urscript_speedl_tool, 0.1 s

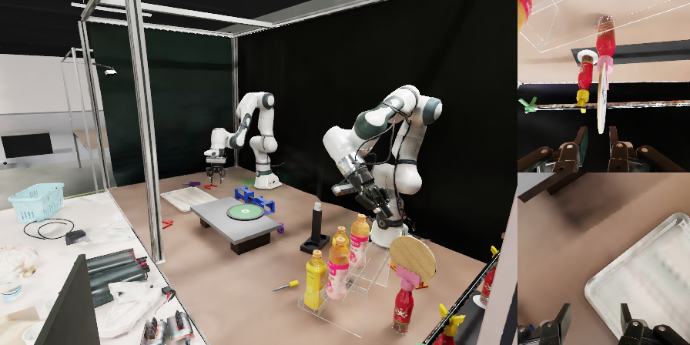R -283 600 1835, -6 99 -13, -100 -7 -2, 56. L 404 388 851, 41 65 -64, 83 3 56, 27. Camera 755, 0 28 96, 100 0 0

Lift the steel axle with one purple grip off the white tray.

speedl(in_tool([-0.118, 0.062, -0.003, -0.05, 0.12, 0.48]), a=5) # right
rq_move(107) # right
speedl(in_tool([0.000, 0.000, 0.000, 0.00, 0.00, 0.00]), a=5) # left
rq_move(175) # left
